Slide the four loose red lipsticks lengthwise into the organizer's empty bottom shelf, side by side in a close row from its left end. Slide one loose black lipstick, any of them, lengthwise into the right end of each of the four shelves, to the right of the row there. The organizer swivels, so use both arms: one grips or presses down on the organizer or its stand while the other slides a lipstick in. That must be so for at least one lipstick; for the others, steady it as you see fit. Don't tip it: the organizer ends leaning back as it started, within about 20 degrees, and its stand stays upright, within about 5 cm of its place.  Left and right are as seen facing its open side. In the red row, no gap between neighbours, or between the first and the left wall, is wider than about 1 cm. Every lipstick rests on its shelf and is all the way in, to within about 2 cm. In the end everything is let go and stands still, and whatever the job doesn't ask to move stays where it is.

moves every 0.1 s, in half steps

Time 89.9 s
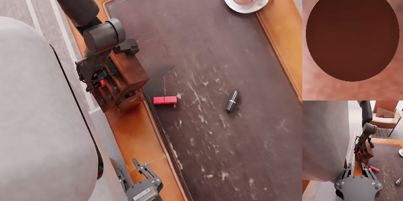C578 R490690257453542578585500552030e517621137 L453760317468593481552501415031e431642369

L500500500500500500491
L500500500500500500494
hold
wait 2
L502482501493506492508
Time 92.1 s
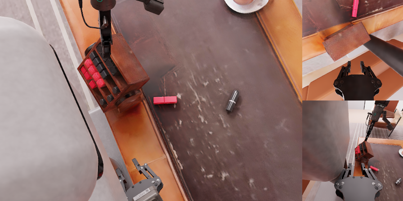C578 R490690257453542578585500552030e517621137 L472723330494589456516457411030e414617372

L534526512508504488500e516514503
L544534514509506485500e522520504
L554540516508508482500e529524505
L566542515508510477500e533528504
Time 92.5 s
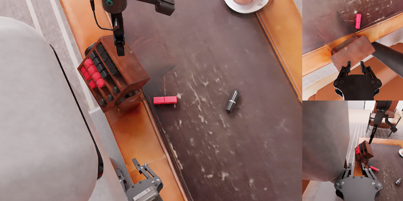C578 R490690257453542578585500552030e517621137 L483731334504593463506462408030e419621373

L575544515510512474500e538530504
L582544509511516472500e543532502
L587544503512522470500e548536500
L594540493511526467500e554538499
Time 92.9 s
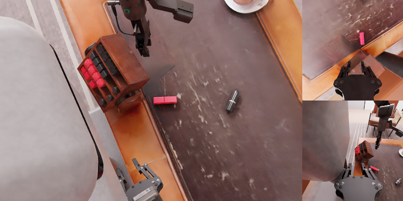C578 R490690257453542578585500552030e517621137 L502740336520593469485472405030e428628373

L594538482509532467500e555538495
L593534471508538464500e559538492
L591530456508544464500e562538489
L582526441507550466500e565538484
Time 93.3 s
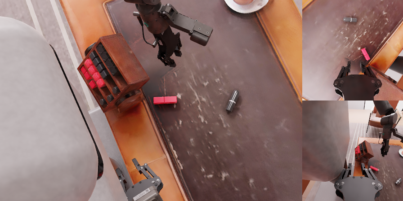C578 R490690257453542578585500552030e517621137 L521746329535587466451487414030e440636372

L575522425505556465500e567536480
L560522413504562467500e568534477
L541522407505566469500e568532472
L524524401506570472500e568530468
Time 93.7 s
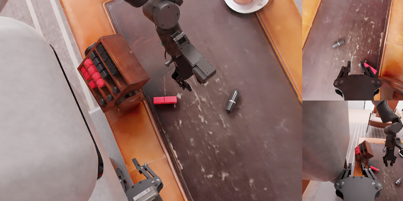C578 R490690257453542578585500552030e517621137 L533751311537580452416507447030e454643366

L504526401507576477500e568528463
L486530407508580482500e567524461
L471534420510580483500e564522457
L461538433513580486500e560518455
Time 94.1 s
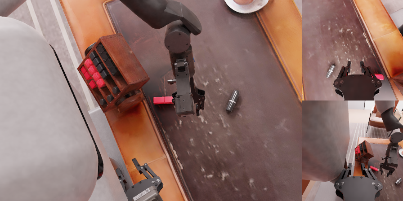C578 R490690257453542578585500552030e517621137 L528757293516580442403522504030e467648358

L451542453515582492500e560516453
L452540471517580492500e556512451
L454540494520578494500e551510451
L459536512523576498500e548508449
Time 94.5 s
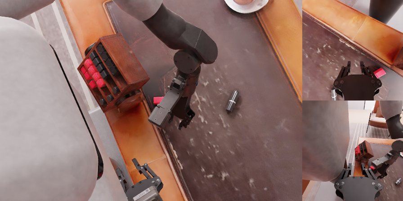C578 R490690257453542578585500552030e517621137 L519765288490586450420523555030e477650350

L469532530525570498500e545504450
L479526541525566498500e540502452
L488520550526562501500e535502454
L501512551526554501500e531502457
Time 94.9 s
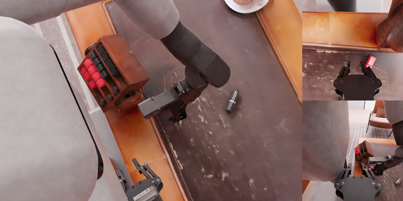C578 R490690257453542578585500552030e517621137 L513771298470594481461507592030e486651339

L509506551524548500500e527498462
L515502549522542499500e522498466
L517498543520534500500e518498471
L515496534515526500500e515498478
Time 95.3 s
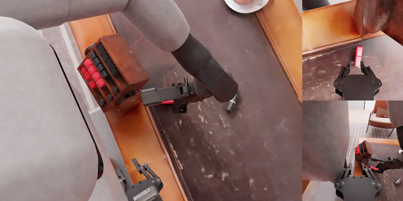C578 R490690257453542578585500552030e517621137 L516771307468595504489492599030e490651333

L514496526511520501500e509498485
L508496517506512501500e506498492
L503498508e504498497
hold
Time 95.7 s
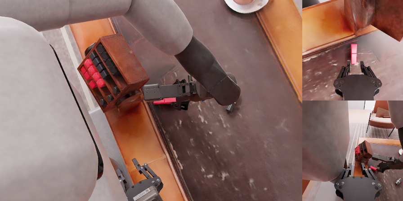C578 R490690257453542578585500552030e517621137 L518771310468594510496488599030e491651330

hold
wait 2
L498512499
L498524499
L494526499
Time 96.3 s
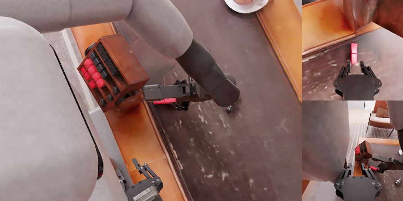C578 R490690257453542578585500552030e517621137 L518773310469594510496488599030e491652329

L494526499
L496530500
L496528500
L496522500
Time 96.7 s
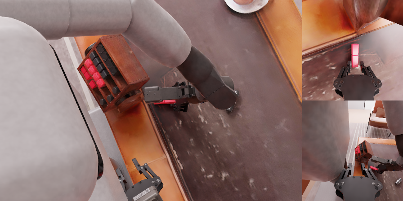C578 R490690257453542578585500552030e517621137 L518778310469594510496488599030e491656323

L496516500
L496510498502500501470
L496504498502500501470
L496502498500500500480
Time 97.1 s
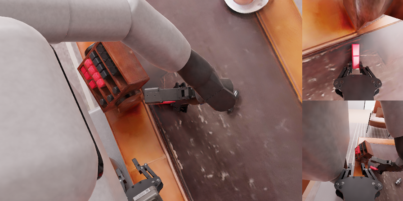C578 R490690257453542578585500552030e517621137 L518780310469594511497487599020e491657320

L496502500500500500480
L497502501500500500480
L508482497498490495490
L519460493498480490490
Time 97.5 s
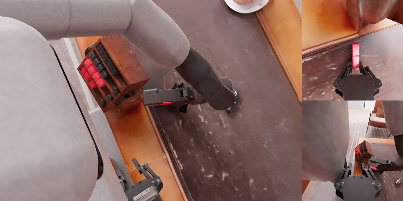C578 R490690257453542578585500552030e517621137 L518778309470595509491488599020e490655324

L541442488497476488490
L554434479496472485490
L566430476497470483490
L569428475497472483490e497476534
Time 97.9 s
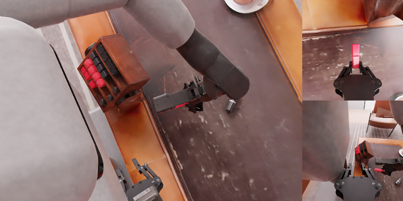C578 R490690257453542578585500552030e517621137 L529765306479598503470491595020e491649335

L574428475499472484490e502478525
L573428470496470485490
L572432474496474485490
L567436478498476486490
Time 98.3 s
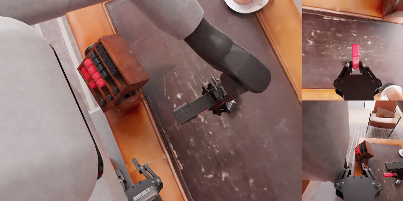C578 R490690257453542578585500552030e517621137 L543752300489599498450497587020e492645338

L542462486499488493490
L516484494
L503496499
hold
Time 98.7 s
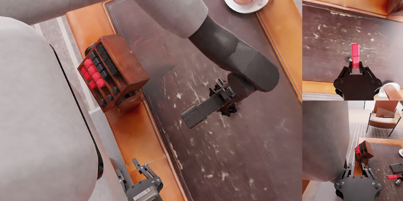C578 R490690257453542578585500552030e517621137 L546748299491600497448498585020e493643338

L502498501
L502498501
hold
L498500495498498499490e498500504
L489504477489490499490e491504509
L475510453479480501490e483510518
L462514436471472502490e473516525
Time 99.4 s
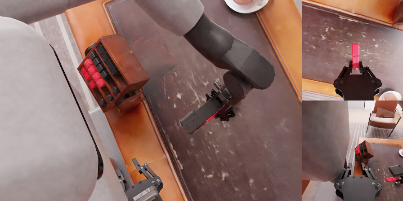C578 R490690257453542578585500552030e517621137 L544749294492599489441504581020e491644339

L455512422463462503490e463518531
L452504418460454506490e454522536
L451496420459446507490e447522539
L452490427460438510490e438522544
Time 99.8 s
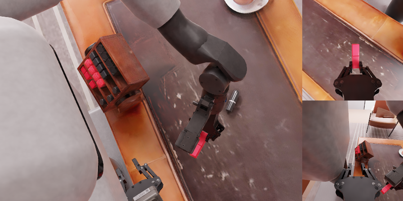C578 R490690257453542578585500552030e517621137 L536748275501589455414524546020e481648348

L452486447465432514490e431520545
L449486467469428519490e423516546
L442492491478426523490e420510544
L428500513487428527490e416506543
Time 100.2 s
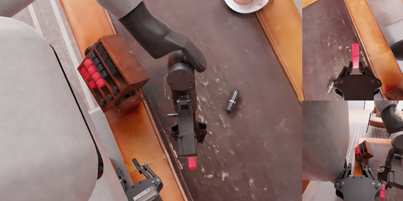C578 R490690257453542578585500552030e517621137 L528746270516581443402517496020e468651356

L410504528495432531490e413500541
L390508542503438537490e412494536
L370510547509446542490e415488531
L354504549514454542490e419484526
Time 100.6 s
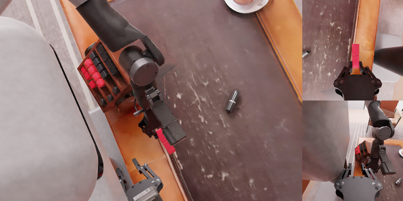C578 R490690257453542578585500552030e517621137 L504748280519588456416491446020e449649364

L340496545517466543490e423478524
L336486540517476543490e430476518
L345476534516484541490e438474515
L357470528514490535490e446474512
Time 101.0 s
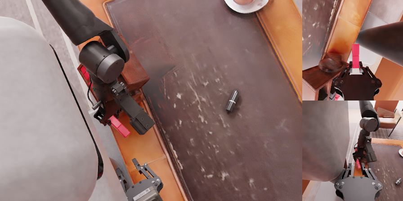C578 R490690257453542578585500552030e517621137 L475745289499595469431477432020e436644368

L378466520512496530490e454476509
L398468516511500525490e464480505
L427472510506500516490e473484505
L455482506502502510490e483490503
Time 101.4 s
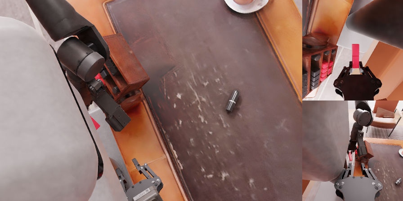C578 R490690257453542578585500552030e517621137 L454739293483596476437470428020e428640369

L478494501502502505490e494498499
L492498498
L496500498
hold
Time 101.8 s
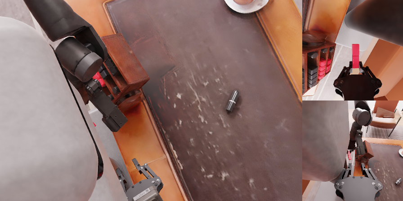C578 R490690257453542578585500552030e517621137 L452738293481595477437470428020e428640369

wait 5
L499500497499498502490e500500500
L503500493497492501490e498500499
L512502488496482498490e496500500
L518504486496474500490e494500499
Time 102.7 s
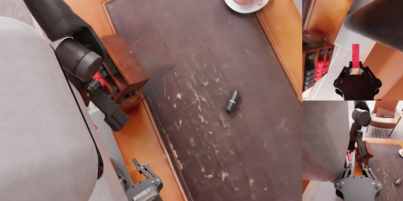C578 R490690257453542578585500552030e517621137 L453738290483595473444468424020e427640369

L519506487497468501490e492502498
L524508491499460502490e492502498
L519510498502454505490e490500498
L517514510507448510490e490500498
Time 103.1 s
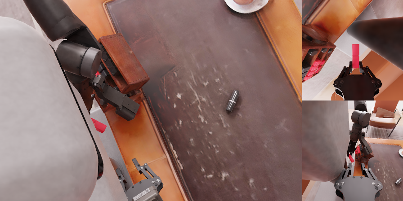C578 R490690257453542578585500552030e517621137 L457739288489594468466467412020e426640369

L509516518509446513490e488502497
L501518527512446517490e488500497
L487518533516446523490e488500497
L475518539519448526490e490500498
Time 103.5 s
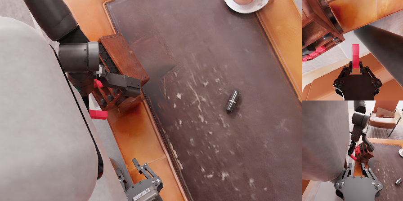C578 R490690257453542578585500552030e517621137 L456743293487596473513475404020e424641368

L465514537519452526490e490500498
L457510535518458528490e490500498
L454506532516464527490e492500498
L460502525515472525490e494500499
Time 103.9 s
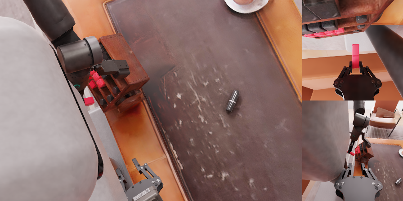C578 R490690257453542578585500552030e517621137 L447745300475595480543492410020e422641368

L467500518510480520490e496500498
L482500509506488511490e496500498
L493500506503494504490e498500499
hold
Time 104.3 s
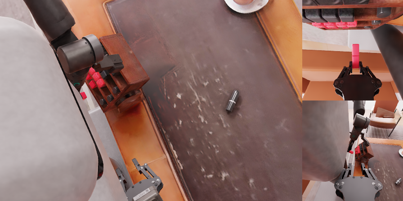C578 R490690257453542578585500552030e517621137 L444745301470593481550499413020e421641368

hold
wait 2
L508506506
L515514509
L525518514
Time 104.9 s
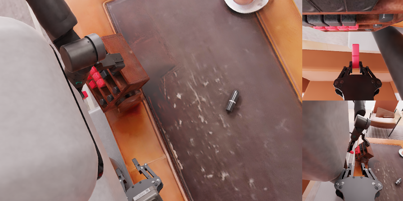C578 R490690257453542578585500552030e517621137 L445746302469593481550499414020e422642367

L520512509
L521514512500502500490
L523516513
L528518515
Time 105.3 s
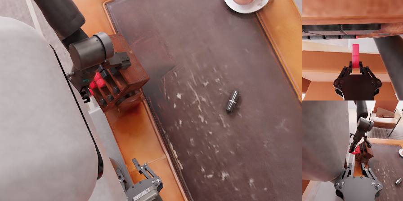C578 R490690257453542578585500552030e517621137 L448749305468593481549499413020e424643367

L520512509
L520514509
L522516510
L525518514
